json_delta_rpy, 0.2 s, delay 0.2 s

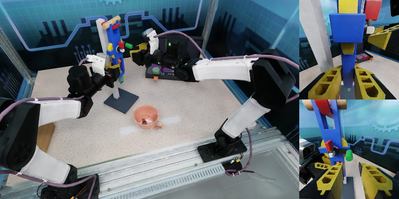R 371 -27 311, 71 70 -3, 70 -71 0, 35. L 364 61 259, 70 -71 1, -71 -70 -1, 22. Camera -225 73 694, 64 -17 -75, -26 -96 0

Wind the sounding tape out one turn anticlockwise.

{"right": {"position": {"x": -0.2, "y": -0.2, "z": 0.3}, "rotation": {"roll": 0.0, "pitch": 0.0, "yaw": -0.3}, "grip": 0.38}, "left": {"grip": 0.00}}
